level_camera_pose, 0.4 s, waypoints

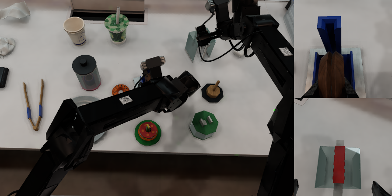R 225 582 563, -25 72 65, 93 0 36, 83. L 30 674 414, -24 66 72, 94 -2 33, 26. Camera 737, 2 88 47, 100 -2 0
R556646391475572565593500536083 L507668354476566572594498533026

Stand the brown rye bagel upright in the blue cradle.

R556646391475572565593500536080 L507669354476566572594499533023
